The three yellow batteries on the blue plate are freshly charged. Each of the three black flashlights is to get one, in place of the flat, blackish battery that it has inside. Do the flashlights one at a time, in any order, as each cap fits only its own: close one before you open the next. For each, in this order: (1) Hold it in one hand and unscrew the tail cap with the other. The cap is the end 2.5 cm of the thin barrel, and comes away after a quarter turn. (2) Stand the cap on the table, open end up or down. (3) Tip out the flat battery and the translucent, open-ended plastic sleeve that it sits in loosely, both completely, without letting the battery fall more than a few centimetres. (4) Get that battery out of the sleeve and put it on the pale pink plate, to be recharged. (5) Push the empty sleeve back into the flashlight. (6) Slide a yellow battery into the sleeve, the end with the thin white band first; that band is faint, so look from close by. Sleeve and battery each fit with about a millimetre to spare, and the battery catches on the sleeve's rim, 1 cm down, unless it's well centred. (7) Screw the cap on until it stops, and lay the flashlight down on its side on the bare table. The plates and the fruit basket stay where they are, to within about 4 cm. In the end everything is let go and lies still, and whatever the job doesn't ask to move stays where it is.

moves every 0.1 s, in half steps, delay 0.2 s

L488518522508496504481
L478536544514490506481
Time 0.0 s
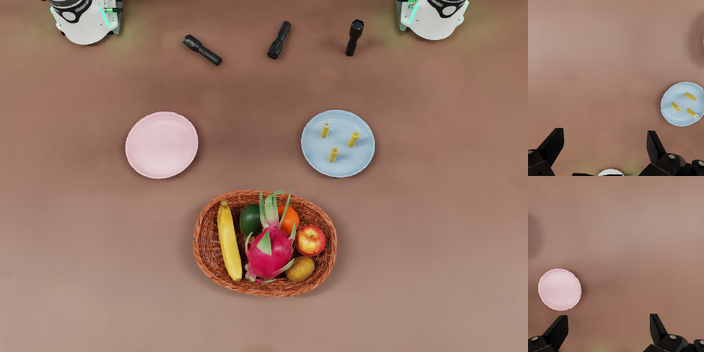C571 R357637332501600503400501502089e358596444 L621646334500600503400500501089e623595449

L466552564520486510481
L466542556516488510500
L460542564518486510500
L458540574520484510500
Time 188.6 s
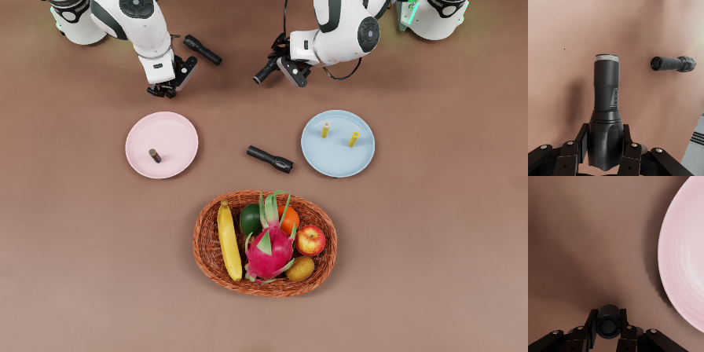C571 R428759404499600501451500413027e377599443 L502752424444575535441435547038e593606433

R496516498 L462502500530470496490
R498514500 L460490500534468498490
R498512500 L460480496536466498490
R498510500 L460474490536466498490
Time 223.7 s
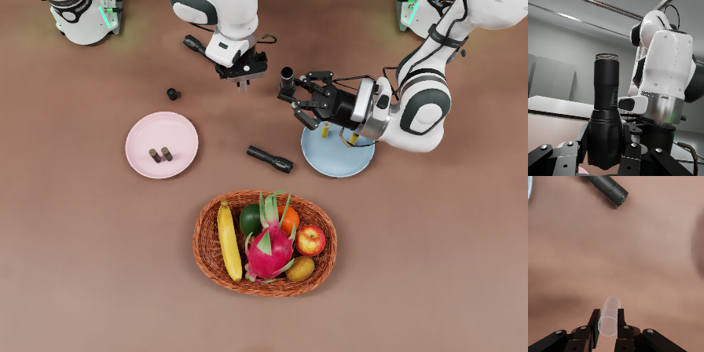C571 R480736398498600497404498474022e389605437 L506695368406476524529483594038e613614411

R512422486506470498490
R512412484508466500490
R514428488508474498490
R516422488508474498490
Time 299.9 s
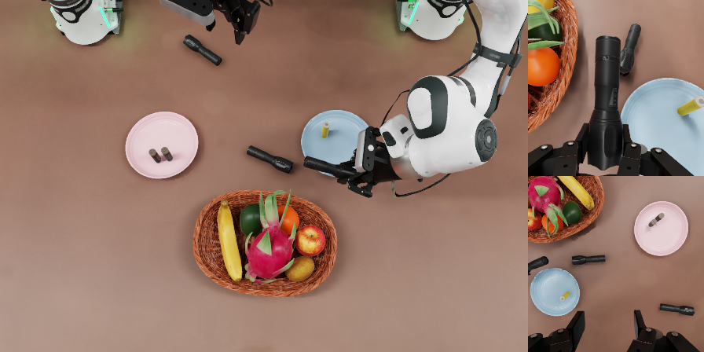C571 R479656373500600500412500548058e384600444 L544736332449585514519496598037e605610418

L554548472494492466490
L556556468492492466490
L558564466492492464490
L548558470494494468490
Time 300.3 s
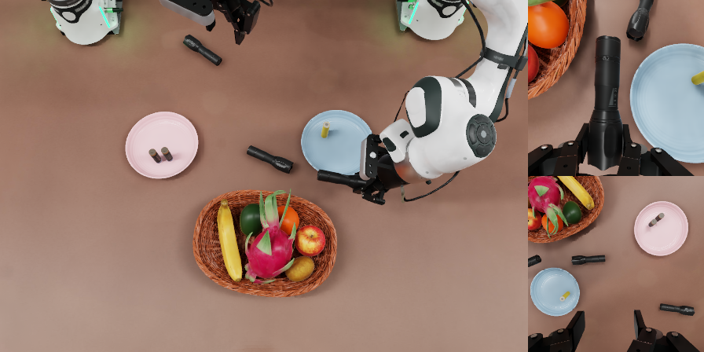C571 R479656373500600500412500548058e384600444 L554740327464593507515498599037e603611418

L544564472496494472490
L536564474498496478490
L526556476498496484490
L516556478500496490490
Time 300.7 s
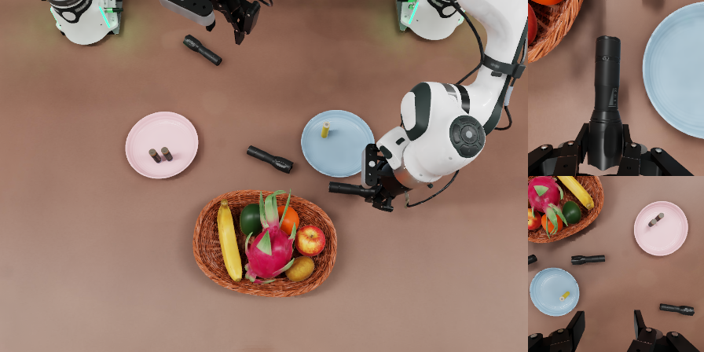C571 R479656373500600500412500548058e384600444 L562747324477597503513500599037e600613416

L508554482500498492490
L504550486
L500546488
L498542490
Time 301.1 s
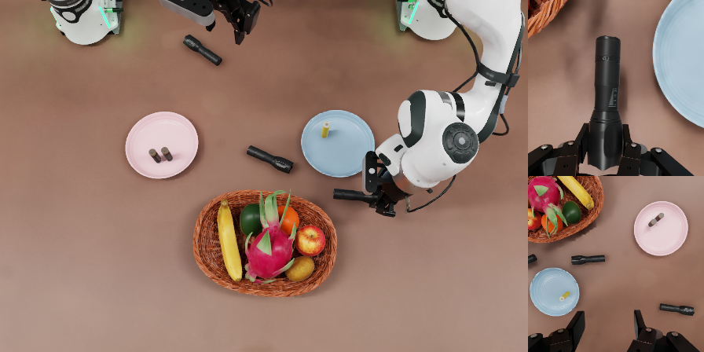C571 R479656373500600500412500548058e384600444 L565753322481598502512501599037e598616414

L496538490
L494534492
L492534492
L492536494
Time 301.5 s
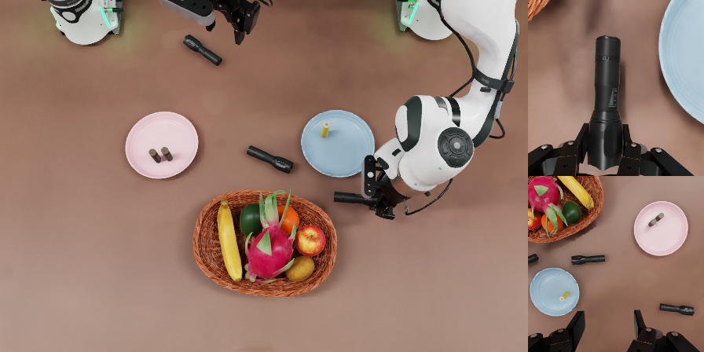C571 R479656373500600500412500548058e384600444 L566757321483599501512501599037e597618412

L490536494
L490530494
L488524494e498518482
L488520494
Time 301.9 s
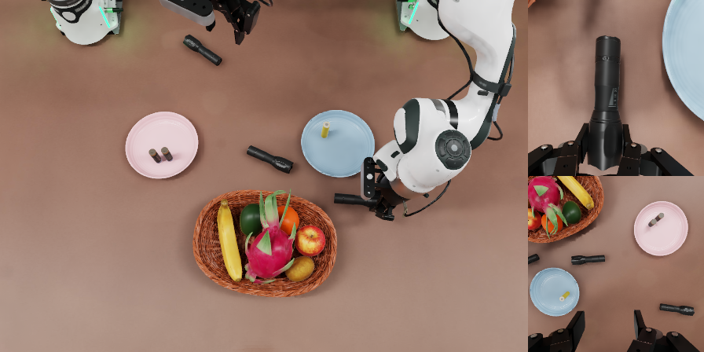C571 R479656373500600500412500548058e384600444 L567759321484599501512501599037e596619411

L488518494
L494518494
L498516494
L498514496
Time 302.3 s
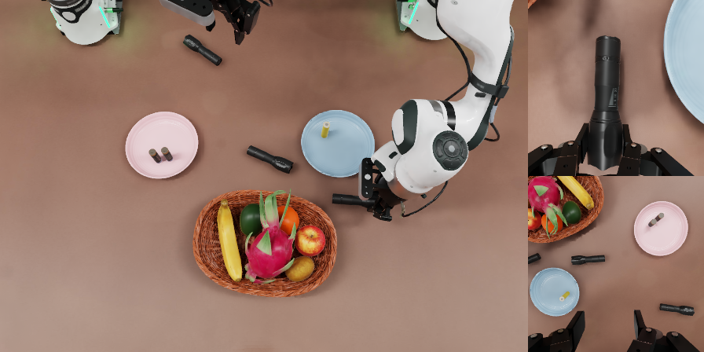C571 R479656373500600500412500548058e384600444 L565760321483599501512501599037e596620410

L500508498
L500508502
L500506504
L500504504
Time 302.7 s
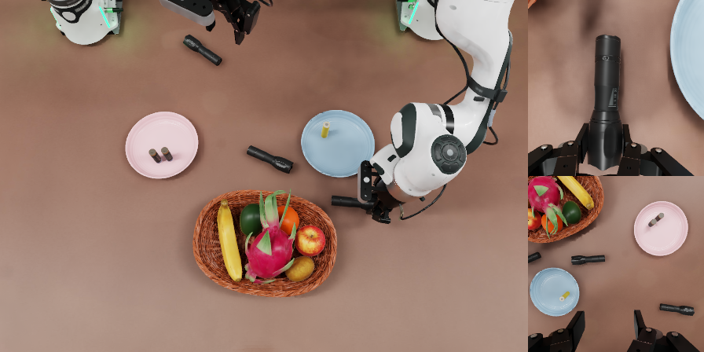C571 R479656373500600500412500548058e384600444 L565762320483599501512501599038e596621409

L500502504
hold
hold
hold
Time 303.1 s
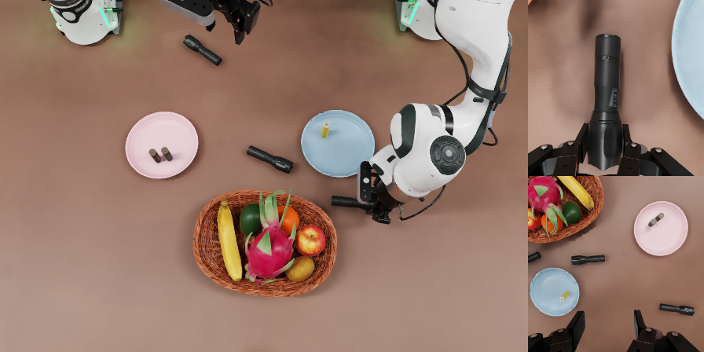C571 R479656373500600500412500548058e384600444 L565762320483599502512500599038e596622409

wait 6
L500500504500500500523
L500500504500500500523
L500500504500500500523
L500500502500500500516
L502496498
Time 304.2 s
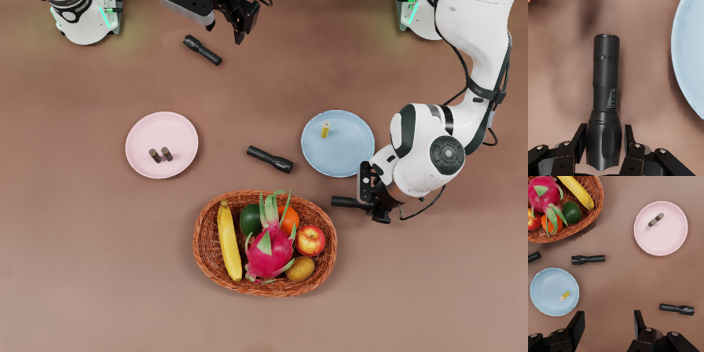C571 R479656373500600500412500548058e384600444 L565762320483599502512500599050e596622409

L502492496
L502492496
L502492496
L502492496
L502492496
L502492496
L502492498
L498450502500496500500
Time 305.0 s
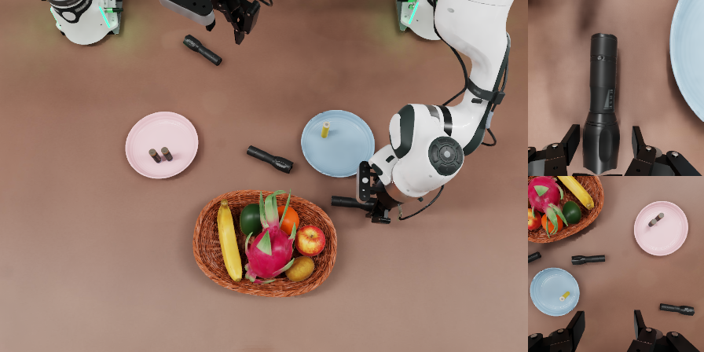C571 R479656373500600500412500548058e384600444 L565763321484599502512500599060e596622409

L494408508
L476400530502484498500
L460410556506472496500
L456440568506472494500
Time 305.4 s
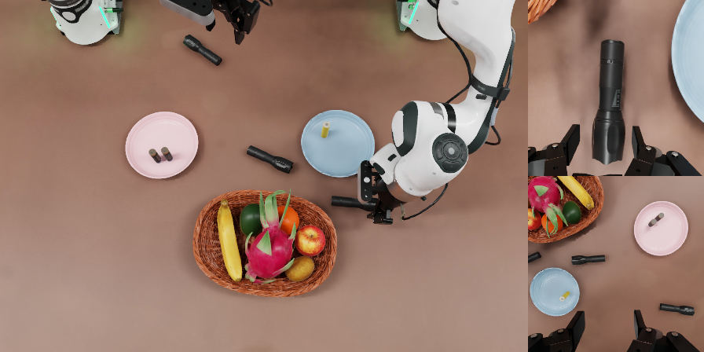C571 R479656373500600500412500548058e384600444 L564757319483599501509501600060e597619411

L450470580506470494500
L448490582506466492500
L456498572504468492500
L452498570502466492500
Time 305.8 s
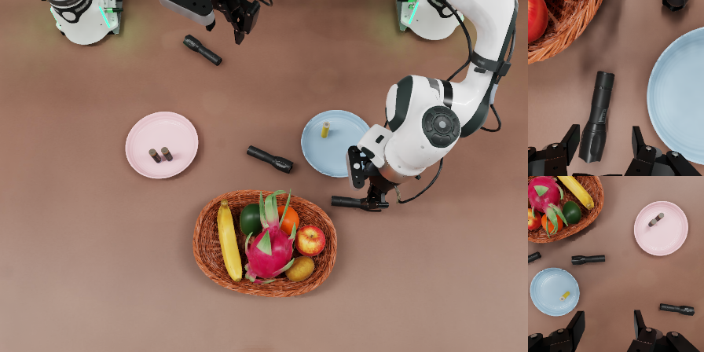C571 R479656373500600500412500548058e384600444 L556746327484599500493499600060e596612420

L450496570502466492500
L456494562502468494500
L452492564500468494500
L450490566500466494500
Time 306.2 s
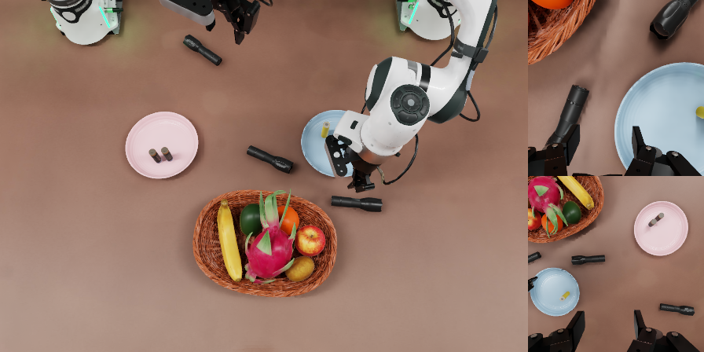C571 R479656373500600500412500548058e384600444 L547746337487599500475497597060e592610425

L456492562500468494500
L452492564500466494500
L450490566500464494500
L456492558498468496500
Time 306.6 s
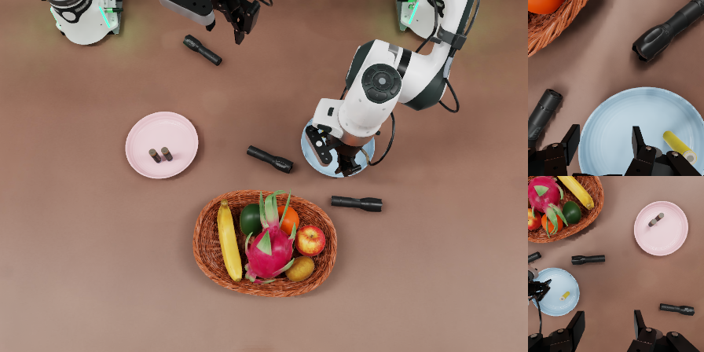C571 R479656373500600500412500548058e384600444 L539745346490600499458496591060e590608430

L452492562498468496500
L450492564498466496500
L456492558498468496500
L450490562498466496500
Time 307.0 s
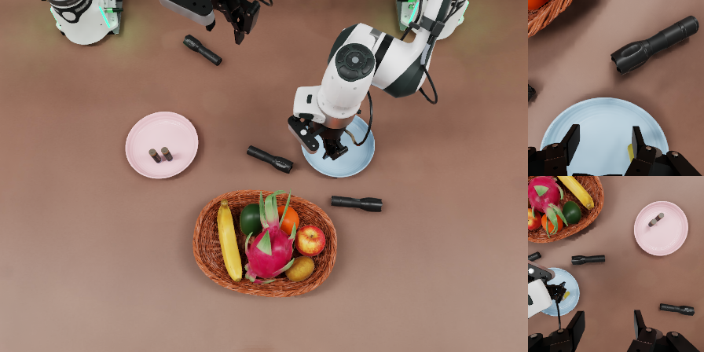C571 R479656373500600500412500548058e384600444 L530744355492600498442497581060e587607435

L448490564498466494500
L454490558498468494500
L452490562500468494500
L450490564500466494500e492496524
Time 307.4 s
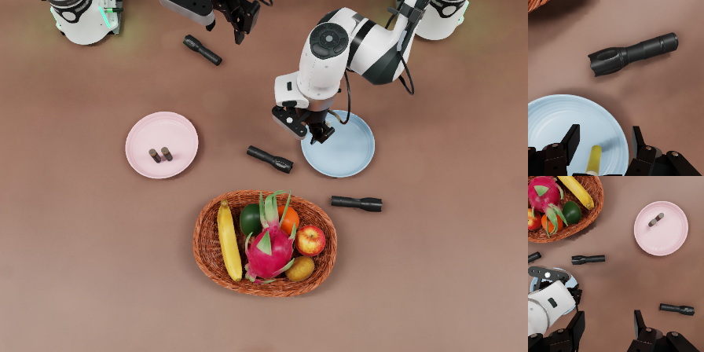C571 R479656373500600500412500548058e384600444 L521743364495600496427499569060e585607440

L456488556500468494500
L448488558500466496500
L442486562500466496500
L446488558500468496500
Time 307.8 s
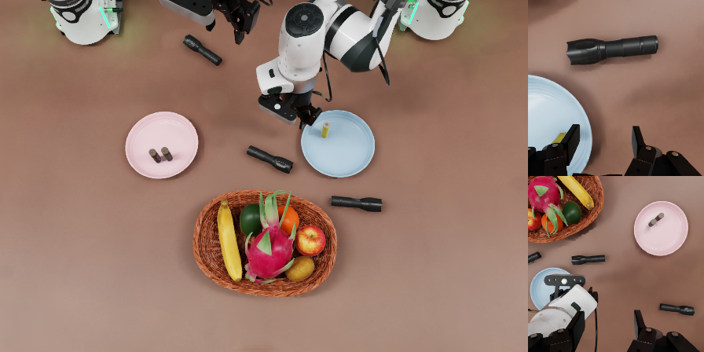C571 R479656373500600500412500548058e384600444 L513742373497600495416501554060e583607444

L440490560498468494500
L438490560498466494500
L444494552498468494500
L442496550496468494500
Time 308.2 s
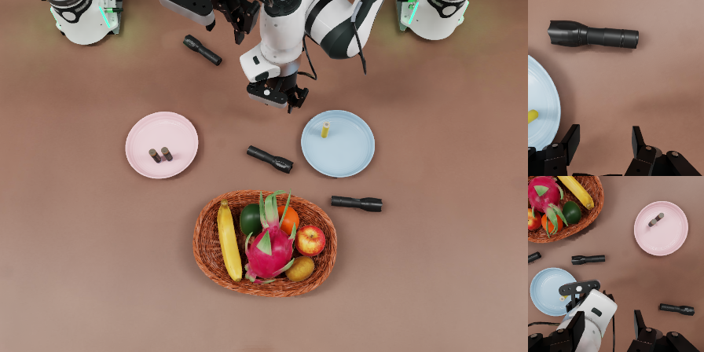C571 R479656373500600500412500548058e384600444 L504740383499600494407501538060e581607447

L440500550494466492500
L444504542494468492500
L436506546494468492500
L432508546494466492500
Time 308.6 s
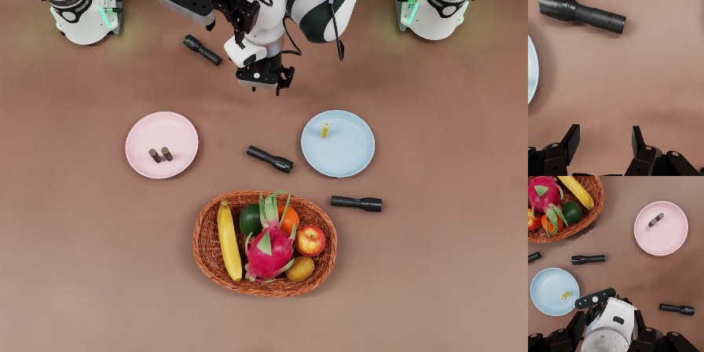C571 R479656373500600500412500548058e384600444 L496738393500600494402502520060e579607451

L438508540494468492500
L434508544494468492500
L432506548492466492500
L436506544494468492500
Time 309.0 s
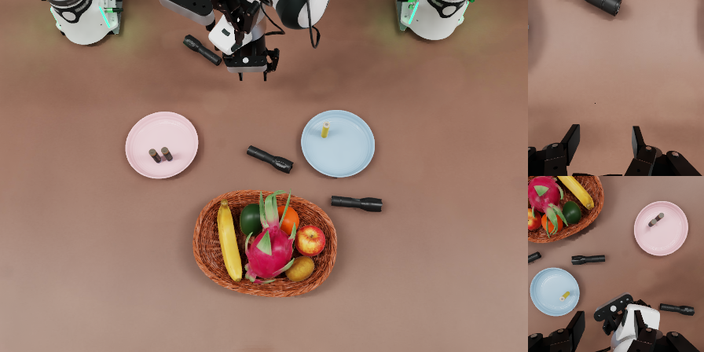C571 R479656373500600500412500548058e384600444 L487737402503600493400503502060e575609455

L432506548492468494500
L428508552492466494500
L434508546494468494500
L430508552494466494500
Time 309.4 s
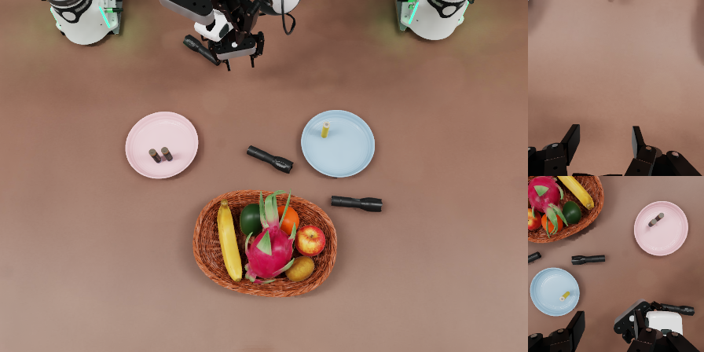C571 R479656373500600500412500548058e384600444 L479735410506599492401505484060e571612459

L426510556494464496500
L432510552494468496500
L428512560494466496500
L424512564496464496500
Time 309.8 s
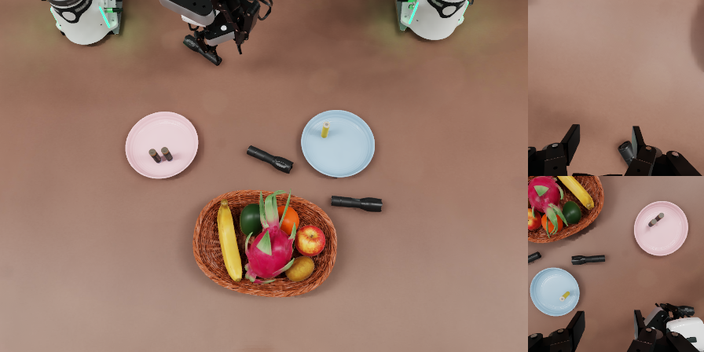C571 R479656373500600500412500548058e384600444 L470734418509599489406505466060e566616462

L428512560496466496500
L424512564496466498500
L422514568496464498500e442576520
L428514564496468498500
